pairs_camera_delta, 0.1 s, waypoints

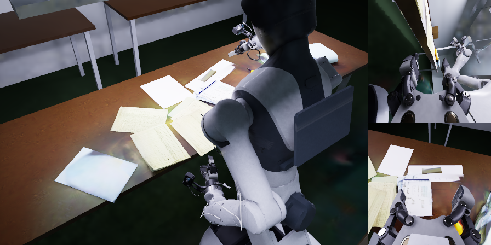R 280 -401 1576, -63 8 77, 63 -53 57, 121. L 111 183 1295, -8 -67 74, 17 -74 -65, 53. Camera 1016, 0 -74 -68

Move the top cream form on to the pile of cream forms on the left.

L: position x=-1 y=-10 z=+5 rotation rx=-0.1 ry=-0.6 rz=+0.7 grip=+25
